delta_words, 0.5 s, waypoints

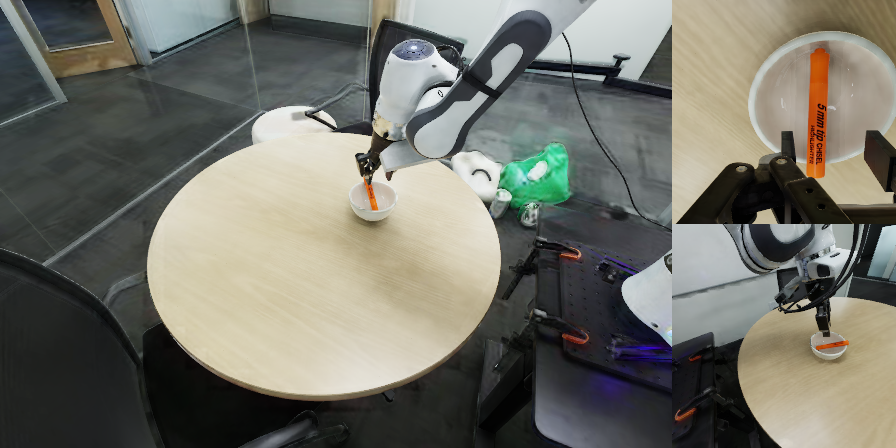R 105 542 707, -7 97 23, -95 0 -31, 51. Camera 669, 0 71 71, 100 1 0

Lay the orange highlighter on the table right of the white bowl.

R left 10 down 73 away 19 tipaway 1 cw 2 open 1
